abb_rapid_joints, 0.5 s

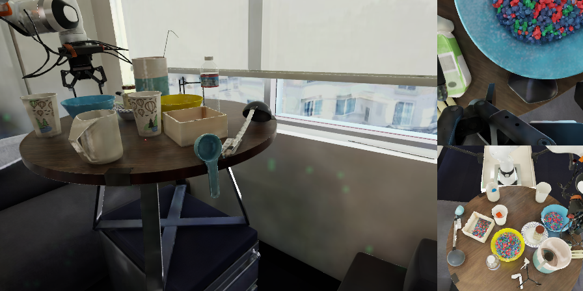R joints 39 30 -6 -76 -2 104 -30, 588 373 62, 0 -10 -99, -91 42 -4, 87. Camera 55 -603 234, 76 54 -36, 57 -82 -3
MoveAbsJ [38.9,30.3,-6.2,-76.1,-2.2,103.6,-30.3], vmax, fine, tool0;
g_MoveTo 87.0;

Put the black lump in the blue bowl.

MoveAbsJ [38.6,31.8,-5.8,-72.6,-0.4,100.5,-29.3], vmax, fine, tool0;
g_MoveTo 87.2;
